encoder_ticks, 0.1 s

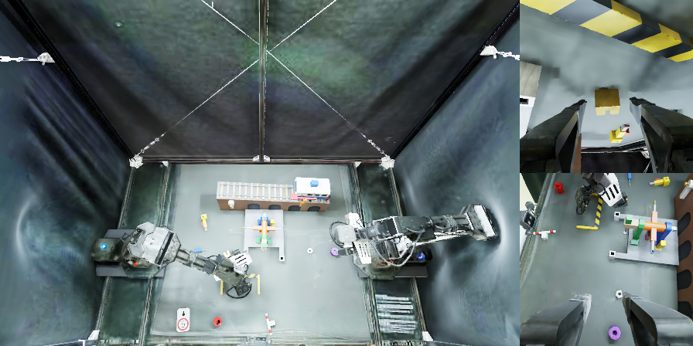R joints 6 -49 35 0 66 0, -27 -236 285, -6 59 -81, 99 12 1, 30. L joints -17 24 15 22 73 33, -12 136 18, 45 24 -86, -47 88 0, 42. Camera -228 7 1228, 44 0 -90, 0 -100 0
2119,1494,2450,2044,2797,2052,30,1859,2323,2224,2295,2879,2426,42

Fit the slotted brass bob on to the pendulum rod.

2119,1494,2450,2044,2797,2052,31,1859,2323,2224,2295,2879,2426,11
